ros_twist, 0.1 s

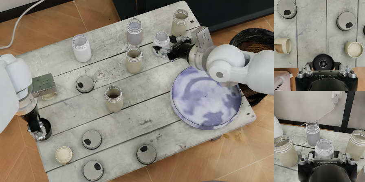R 685 -171 354, 79 21 -57, 26 -97 0, 53. L 549 273 349, 0 0 -100, -100 1 0, 61. Camera 123 156 1265, 42 -18 -89, -39 -92 0

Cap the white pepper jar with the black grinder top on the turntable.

right_twist: {linear: {x: -0.003, y: 0.000, z: 0.049}, angular: {x: 0.03, y: -0.01, z: 0.00}}
right_gripper: {position: 0.012}
left_twist: {linear: {x: -0.004, y: 0.001, z: 0.061}, angular: {x: 0.00, y: 0.00, z: 0.00}}
left_gripper: {position: 0.020}
